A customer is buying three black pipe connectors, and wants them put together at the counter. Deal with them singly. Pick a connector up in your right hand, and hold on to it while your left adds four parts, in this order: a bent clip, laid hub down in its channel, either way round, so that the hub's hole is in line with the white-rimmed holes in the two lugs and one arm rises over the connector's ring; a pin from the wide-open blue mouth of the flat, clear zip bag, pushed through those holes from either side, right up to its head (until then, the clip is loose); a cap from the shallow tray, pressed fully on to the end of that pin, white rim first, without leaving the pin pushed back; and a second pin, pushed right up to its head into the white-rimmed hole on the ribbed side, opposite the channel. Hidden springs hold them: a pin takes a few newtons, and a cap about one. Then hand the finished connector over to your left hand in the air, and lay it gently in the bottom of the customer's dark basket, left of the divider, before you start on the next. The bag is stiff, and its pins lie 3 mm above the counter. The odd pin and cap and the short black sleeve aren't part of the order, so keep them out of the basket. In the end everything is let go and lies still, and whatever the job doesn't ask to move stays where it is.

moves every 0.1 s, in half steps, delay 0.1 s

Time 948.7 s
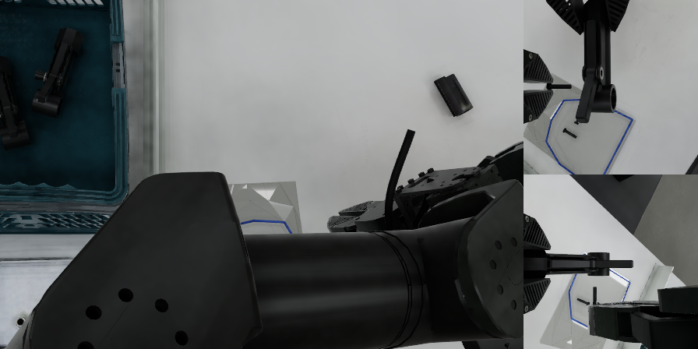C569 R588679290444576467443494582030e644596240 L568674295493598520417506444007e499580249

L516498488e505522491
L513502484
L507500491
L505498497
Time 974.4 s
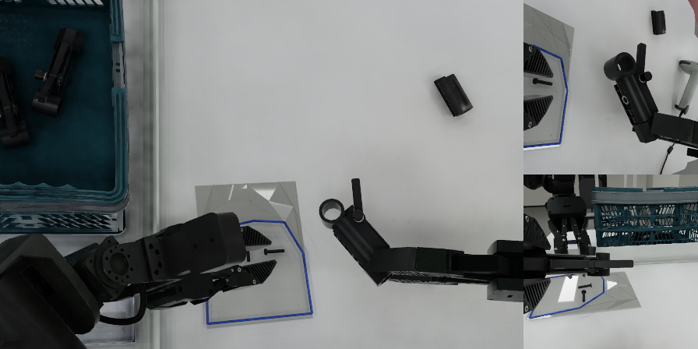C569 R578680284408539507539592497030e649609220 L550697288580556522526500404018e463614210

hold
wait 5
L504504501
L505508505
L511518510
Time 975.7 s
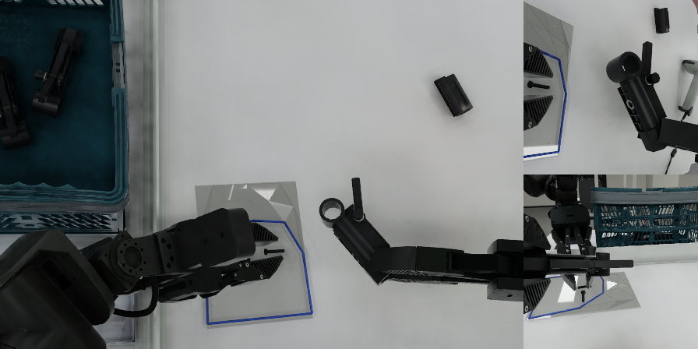C569 R578680285408539508539592497030e649609220 L554702291580556521526500403018e470615213

L504512503
L502508502
L502506502
L498506500
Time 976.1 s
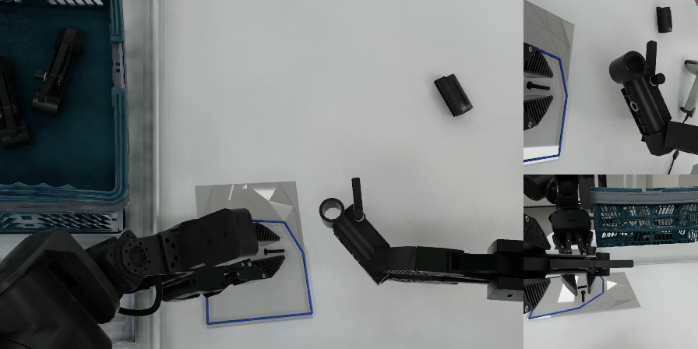C569 R578680285408539508539592497030e649609220 L555703291580556522526500403018e472616214

L498504498
L496504497500500500482
L496504497500500500482
L496504499500500502488
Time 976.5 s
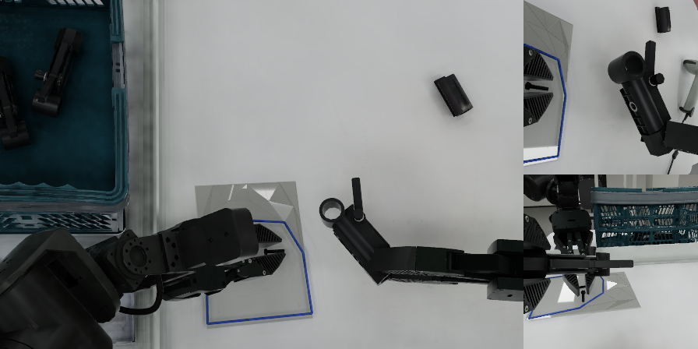C569 R578680285408539508539592497030e649609220 L555703291580556522526500403010e473616215

L498504498498500502494
L496504497498500502494
L496504497500500500494
L496504497
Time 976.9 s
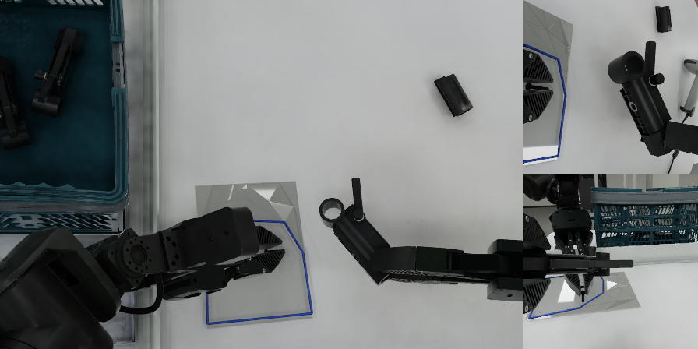C569 R578680285408539508539592497030e649609220 L555703291580556521525500403007e473616215

L496504497
L498504498
L498504498
L498504498
L498504498
L498504498
L498504498
L498504498
L498504498
L498504498
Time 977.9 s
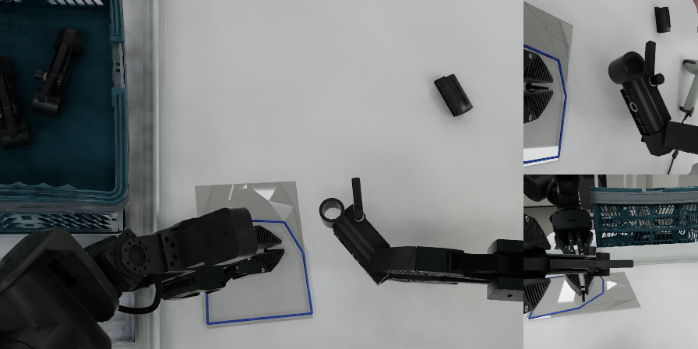C569 R578680285408539508539592497030e649609220 L555703291580556522525501403007e473616215

L499498496
L499490496
L499472494
L501454494500498498494
L511454492498484486494
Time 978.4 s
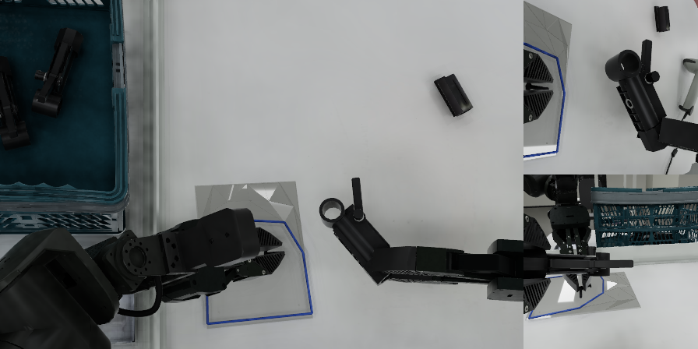C569 R578680285408539508539592497030e649609220 L555700290580556521526500403007e469616212

L520462489496472475494
L532476473490456460494
L538474473488442448494
L538486465487446450494
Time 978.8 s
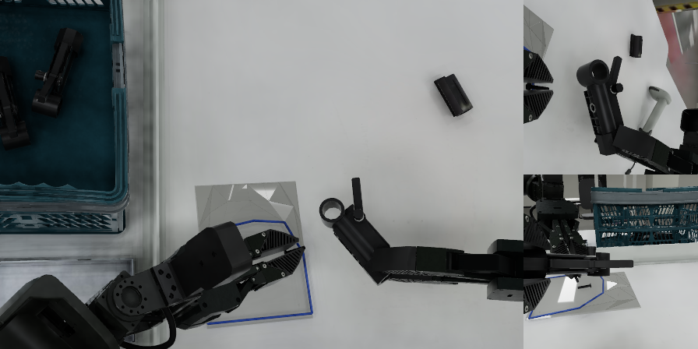C569 R578680285408539508539592497030e649609220 L559692289583539541548488413007e467619202

L533488471488454456494
L524490491494470473494
L520494503496486489494
L510492516501494496494
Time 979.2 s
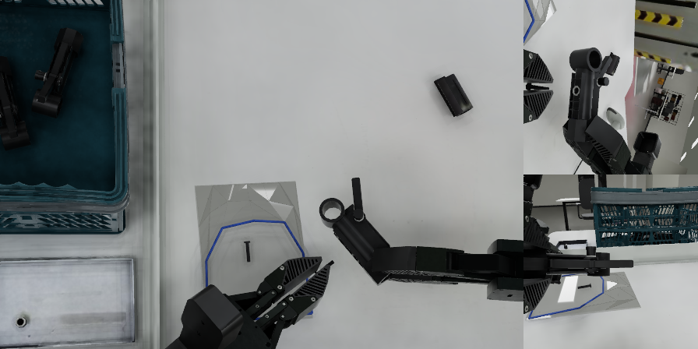C569 R578680285408539508539592497030e649609220 L566690284577522560564469430007e475626189

L508492513
L503496509
L499496508
L497496506
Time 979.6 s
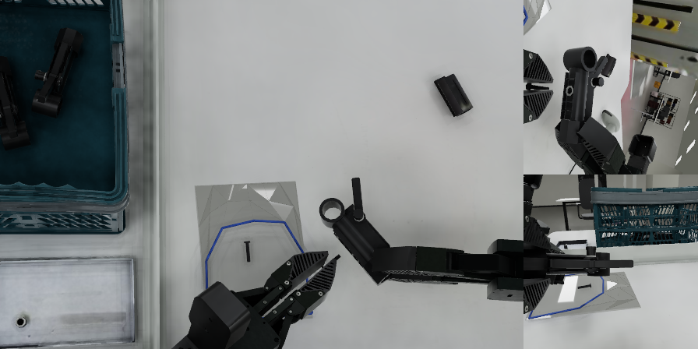C569 R578680285408539508539592497030e649609220 L568689286576521561565468431007e477626189

L497496504
L497496504
L497496504
L497496504
L497496504
L497496504
L497496504
L497498504
L497500504
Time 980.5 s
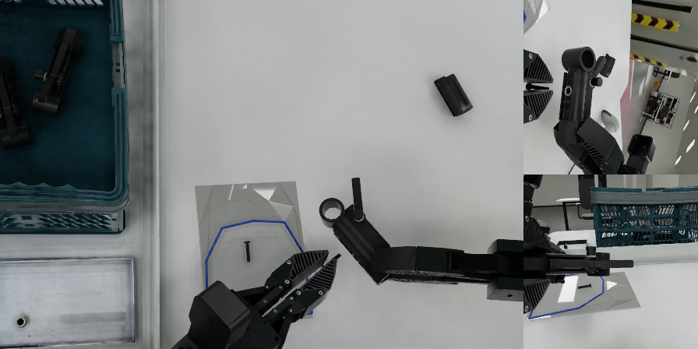C569 R578680285408539508539592497030e649609220 L568689286576521561565468430007e477626190

L497500504
L497498504
L499496504
L499496504
L499496504
L499496504
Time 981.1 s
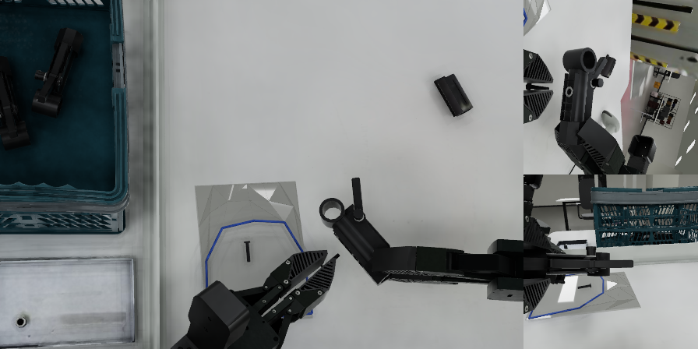C569 R578680285408539508539592497030e649609220 L567689286576521561565468431007e477626190

hold
hold
hold
L498496500
L496492499
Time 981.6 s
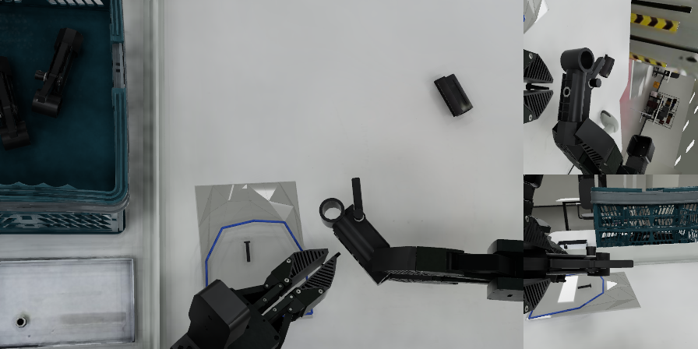C569 R578680285408539508539592497030e649609220 L567688287576520562565468431007e477626190

L496482499
L494474499
L498476500
L502486500
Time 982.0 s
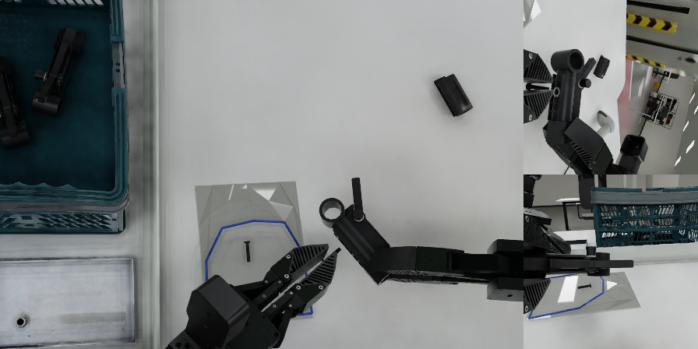C569 R578680285408539508539592497030e649609220 L566684287576520562565469431007e474625189

L504494499
L502498500
hold
hold
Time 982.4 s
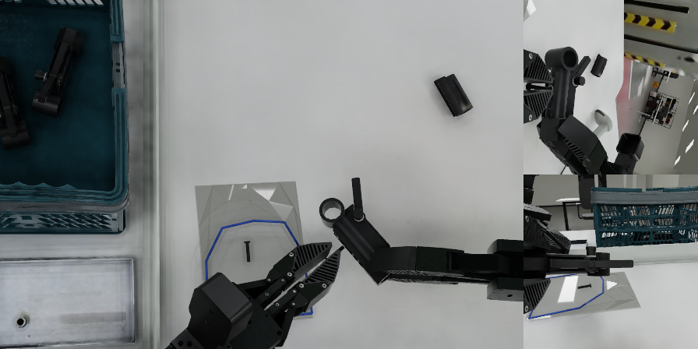C569 R578680285408539508539592497030e649609220 L567683287576520562565469431007e473625189

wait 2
L502500500
L504500501
L506498503
L507498505
L507498505
L506498503
hold
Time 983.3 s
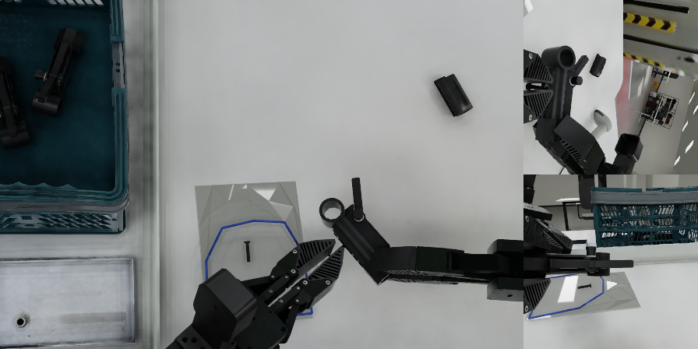C569 R578680285408539508539592497030e649609220 L568683288576520562565468431007e474625190

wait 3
L504500501500502500494
L506500503
L509498505
L511496508
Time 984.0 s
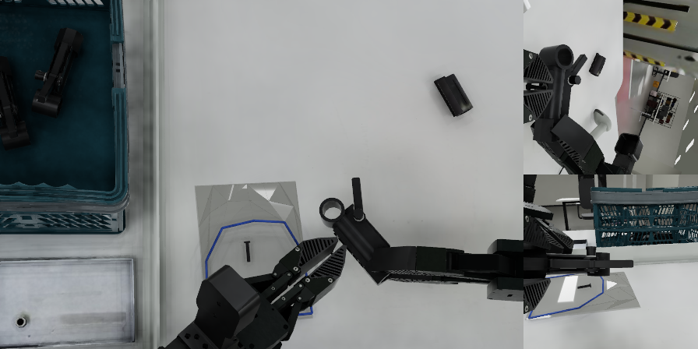C569 R578680285408539508539592497030e649609220 L568682289576520561564468430007e474625190

L509496505
L508496503
L500500498
L497502495
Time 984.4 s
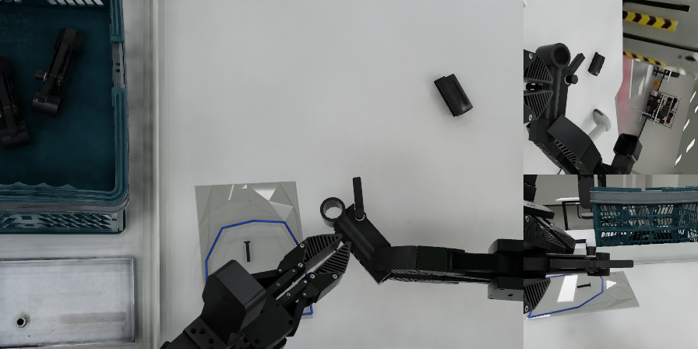C569 R578680285408539508539592497030e649609220 L570682290576521561564468430007e475625191

L497502495
L499502496
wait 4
L498500498500500500514
L498500498500500500507
L496502497500500500505
